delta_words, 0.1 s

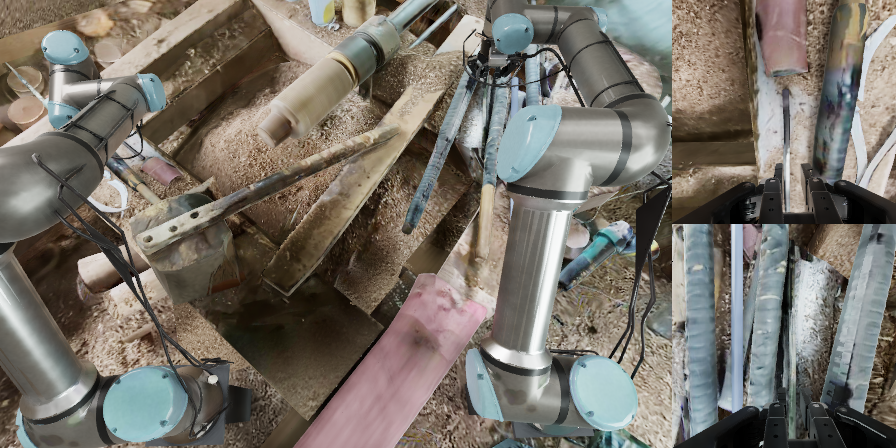R 415 874 834, 17 99 -3, -97 17 18, 18. L -628 874 699, -24 96 13, -62 -5 -78, 21. Camera 968, -2 91 42, 100 2 0

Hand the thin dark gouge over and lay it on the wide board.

R down 1 tipaway 0 open 1 L right 5 up 3 away 1 cw 1 close 1
